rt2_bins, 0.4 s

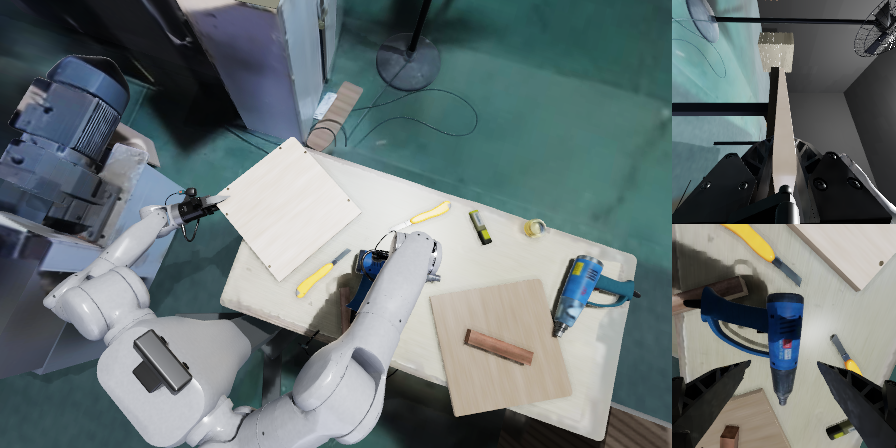R 508 -184 138, 0 0 -100, 84 54 0, 82. L 302 341 10, 89 -45 -1, 1 0 100, 16. Camera 345 -118 1068, 14 14 -98, 70 -71 0

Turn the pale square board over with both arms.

0 128 128 121 128 128 128 0 128 127 128 128 128 128 83
